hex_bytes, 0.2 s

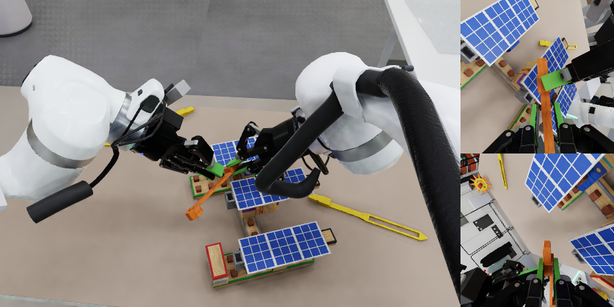R 12 560 427, -75 66 6, 54 66 -52, 14. L -34 546 404, 75 65 -5, 62 -73 -27, 24. Camera 738, 0 77 64, 100 0 0

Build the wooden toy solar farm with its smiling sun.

800800800800800800FF67F97FB85F800800800B7F
